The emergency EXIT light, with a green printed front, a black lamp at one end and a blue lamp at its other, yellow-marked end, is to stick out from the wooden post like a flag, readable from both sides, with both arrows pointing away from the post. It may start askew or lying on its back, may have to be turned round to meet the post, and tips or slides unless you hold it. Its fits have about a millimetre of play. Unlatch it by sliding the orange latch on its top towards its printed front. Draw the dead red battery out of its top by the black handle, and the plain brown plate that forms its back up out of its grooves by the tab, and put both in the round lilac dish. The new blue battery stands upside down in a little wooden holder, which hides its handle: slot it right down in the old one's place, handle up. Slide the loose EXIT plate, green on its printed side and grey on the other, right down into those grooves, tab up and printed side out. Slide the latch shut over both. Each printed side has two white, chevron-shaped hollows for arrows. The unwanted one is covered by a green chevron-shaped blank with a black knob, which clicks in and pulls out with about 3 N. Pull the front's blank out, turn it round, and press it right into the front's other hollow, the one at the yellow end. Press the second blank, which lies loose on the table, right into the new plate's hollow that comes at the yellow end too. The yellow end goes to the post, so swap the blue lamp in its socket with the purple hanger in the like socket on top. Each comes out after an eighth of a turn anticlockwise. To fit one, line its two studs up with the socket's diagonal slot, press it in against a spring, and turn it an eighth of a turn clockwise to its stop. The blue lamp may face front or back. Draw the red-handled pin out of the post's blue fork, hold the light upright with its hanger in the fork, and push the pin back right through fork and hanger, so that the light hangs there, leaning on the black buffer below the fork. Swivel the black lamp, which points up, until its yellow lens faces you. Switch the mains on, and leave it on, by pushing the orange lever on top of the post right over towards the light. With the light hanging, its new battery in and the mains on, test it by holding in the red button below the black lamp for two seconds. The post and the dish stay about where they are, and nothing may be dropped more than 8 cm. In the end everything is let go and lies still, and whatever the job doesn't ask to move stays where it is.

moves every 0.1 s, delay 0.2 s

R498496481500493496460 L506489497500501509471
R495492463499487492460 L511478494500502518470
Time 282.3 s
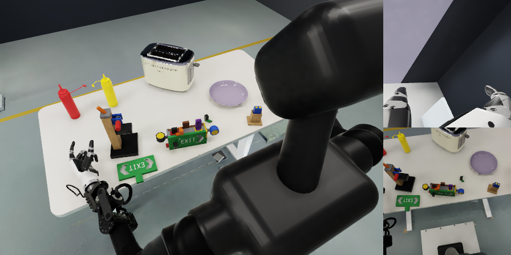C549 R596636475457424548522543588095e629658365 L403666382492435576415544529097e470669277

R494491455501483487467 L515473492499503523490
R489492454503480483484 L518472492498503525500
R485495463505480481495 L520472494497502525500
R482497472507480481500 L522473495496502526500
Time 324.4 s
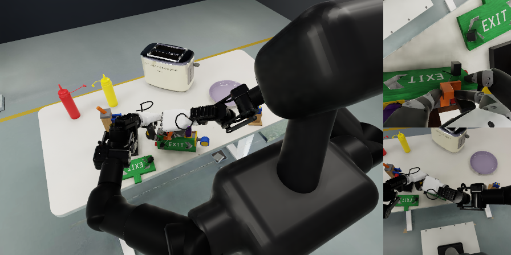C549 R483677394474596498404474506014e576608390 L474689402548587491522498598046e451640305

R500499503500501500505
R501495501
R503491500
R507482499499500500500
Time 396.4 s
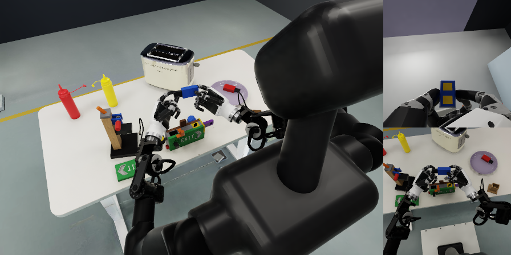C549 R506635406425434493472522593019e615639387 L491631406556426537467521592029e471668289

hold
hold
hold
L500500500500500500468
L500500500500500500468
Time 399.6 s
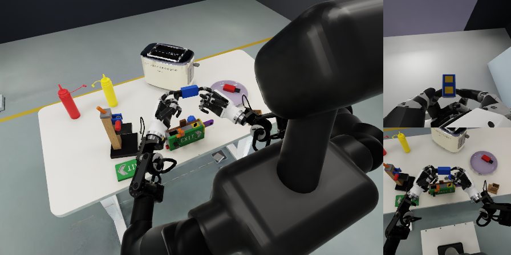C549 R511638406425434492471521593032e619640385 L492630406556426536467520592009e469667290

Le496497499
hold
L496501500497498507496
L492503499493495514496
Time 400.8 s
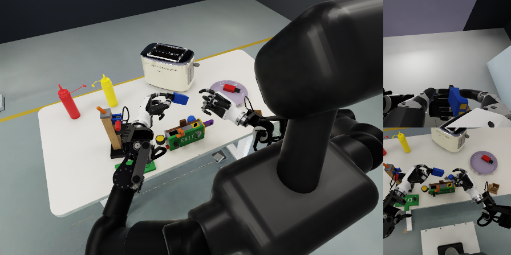C549 R513640407425435493472522594032e622646380 L486635407578484561442522579009e450646291

R501502501 L502501501489503525496
L503504501489505525496
L502512500490506525496e497436513
L500516500492507526496
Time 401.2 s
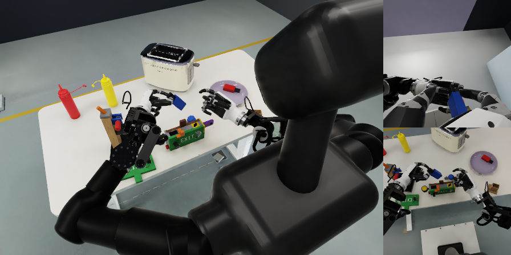C549 R513640407425434493472522593032e623649378 L488639407580523556440516578009e443624297

Re500510492 L499530499493510525496
Re500511491 L498539498495512523496
L497543496497510517496e503491506
L496539496499508513496e502492504
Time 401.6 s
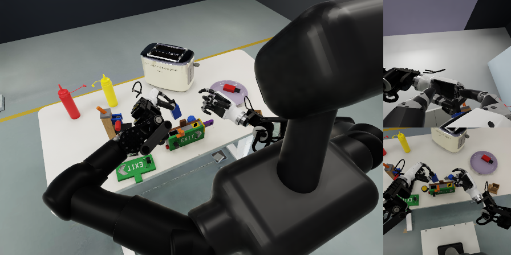C549 R513640406425435493472522593032e623650377 L488652406572556542448502586009e443610302

L495530497499505508496
L497524498499502503496
L497514498
L499506498
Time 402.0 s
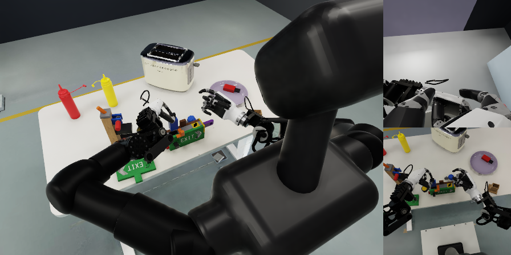C549 R513640406425435493472522594032e623651376 L487664405567565536456497590009e444609304

hold
hold
L499502499
L499502499
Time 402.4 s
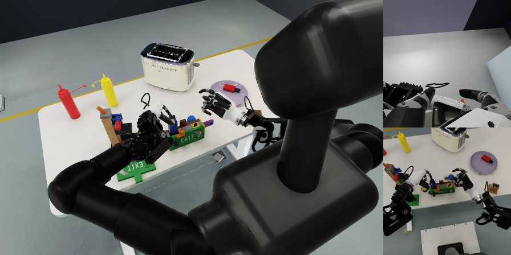C549 R513640407425435493472522594032e623652376 L487666405567565535456497590009e444610304

hold
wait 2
L499503500499501499496
L499506501498501498496
L498506501
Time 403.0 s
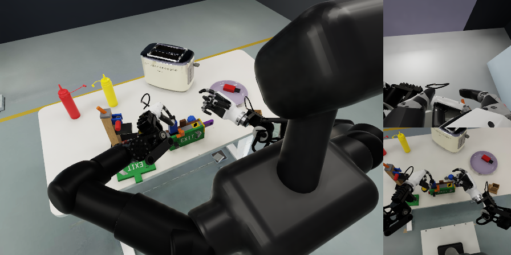C549 R513640407425435493472522594032e623652376 L487666405568565534457497590009e444610304

L500503501
L500502501e502492503
L500503500e502491503
L500503501
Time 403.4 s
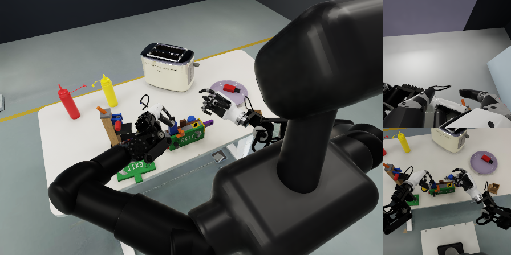C549 R513640407425435493472522594032e623652376 L486668405569565534456500590009e444611304

L501505501
L500504501
L500505500
L500507501
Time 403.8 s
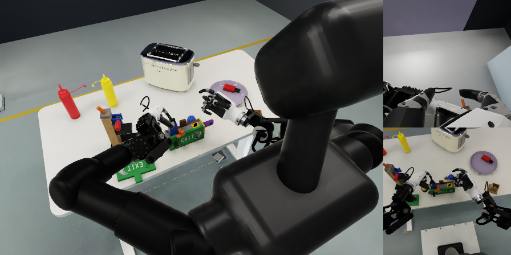C549 R513640407425435493472522594032e623652376 L486670405569565534457499590009e445609305

L500506501e502495504
L500502500e502493503
L500498501
hold
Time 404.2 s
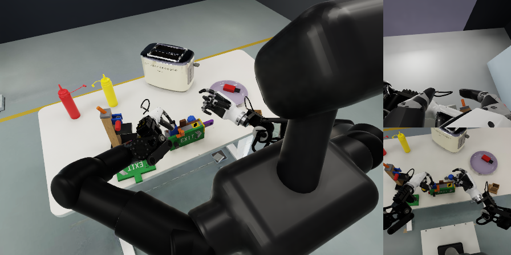C549 R513640407425435493472522594032e623652376 L486672405569565533457500590009e445609306

hold
hold
L500509501
L500516501
L500517499
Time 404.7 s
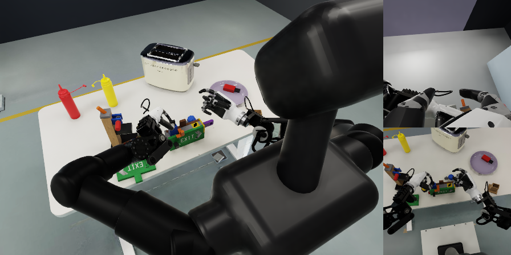C549 R513640407425435493472522594032e623652376 L486672405568565534457499590009e446609306

L500514499
L500513499
L500512499
L500510500
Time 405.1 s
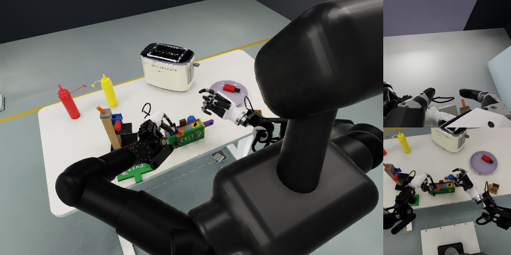C549 R513640407425435493472522594032e623652376 L486678405568565534457499590009e446612308

L500508500
L500508499
L500509499
L500509499
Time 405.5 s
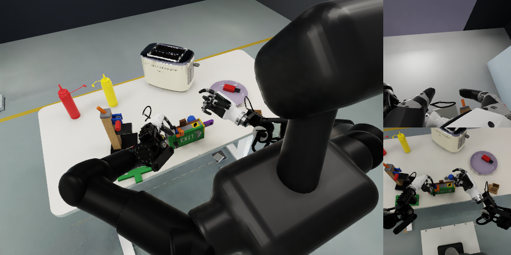C549 R513640407425435493472522594032e623652376 L486681405568565534457499590009e446614309

L500505499
L500505498
L500505498
L500505498
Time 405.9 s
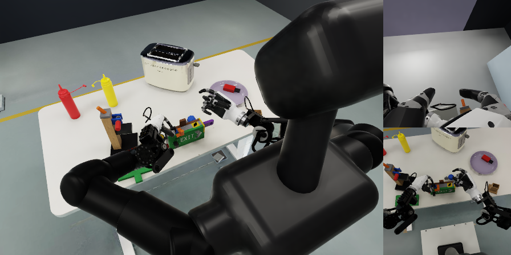C549 R513640407425435493472522594032e623651376 L486682406568564534457498590009e447615309

L500505498
L500505498
L500505498
L500505498
L500505498
L500505498
L500505498
L500505498
L500505498
R498503500508498497509 L500505498498501500527
R496507500516496494509 L500505497498501500527
R496509503521495491506 L500504497499500500514
R495510502524494490500 L500501500
R495510503525494490500 L491492496
R495511503525493489500 L483483492
